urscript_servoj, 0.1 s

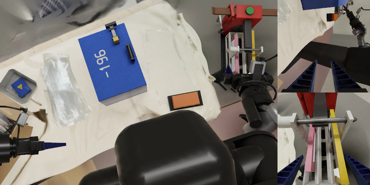R joints 40 -44 0 -128 10 33 -28, 268 -438 85, 77 -26 -59, -33 -94 -1, 103. L joints 0 65 -10 -84 126 92 114, 189 254 152, -16 -89 -44, -8 -43 90, 36. Camera 125 9 1110, 16 -5 -99, -30 -95 0
servoj([0.6920, -0.7653, -0.0034, -2.2390, 0.1819, 0.5829, -0.4836]) # right
rq_move(1) # right
servoj([0.0000, 1.1315, -0.1679, -1.4721, 2.2069, 1.6009, 1.9892]) # left
rq_move(167) # left

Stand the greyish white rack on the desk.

servoj([0.6653, -0.7662, 0.0078, -2.2149, 0.1786, 0.5852, -0.4854]) # right
rq_move(0) # right
rq_move(166) # left
